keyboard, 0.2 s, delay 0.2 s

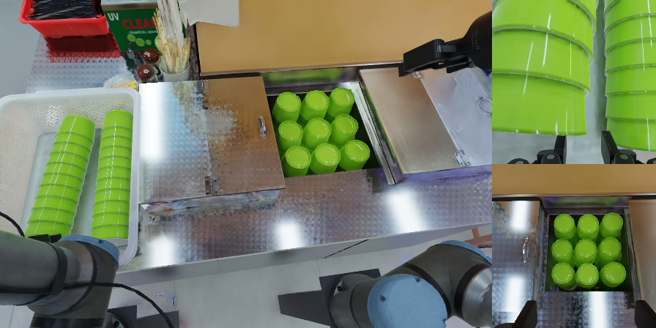R 334 347 362, -7 88 46, 99 0 14, 87. L -459 779 139, 47 80 37, 82 -55 13, 34. Camera 878, 6 90 44, 100 -6 0

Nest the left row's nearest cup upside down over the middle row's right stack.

L> f1 w1 x34
